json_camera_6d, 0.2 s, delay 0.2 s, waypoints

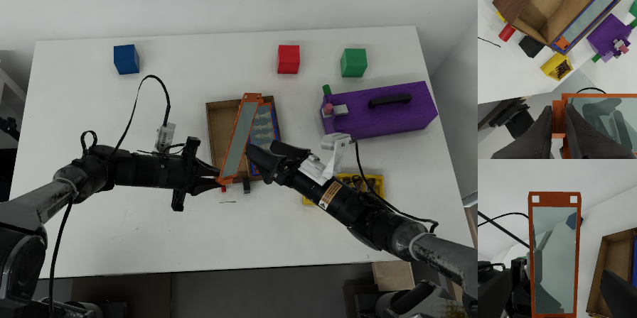R 47 -17 719, -74 -54 39, 52 -11 85, 83. L -40 36 771, 87 11 48, 28 -91 -31, 12. Camera 853, 0 -37 -93
{"right": {"position": [0.047, -0.017, 0.719], "rotation": [0.415, -0.835, -0.361, 0.523, -0.106, 0.846], "gripper": 0.083}, "left": {"position": [-0.040, 0.036, 0.771], "rotation": [-0.403, -0.401, 0.823, 0.280, -0.910, -0.307], "gripper": 0.012}}

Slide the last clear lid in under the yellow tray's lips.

{"right": {"position": [0.030, -0.032, 0.726], "rotation": [0.411, -0.836, -0.363, 0.521, -0.111, 0.846], "gripper": 0.083}, "left": {"position": [-0.040, 0.037, 0.770], "rotation": [-0.394, -0.397, 0.829, 0.278, -0.911, -0.304], "gripper": 0.000}}
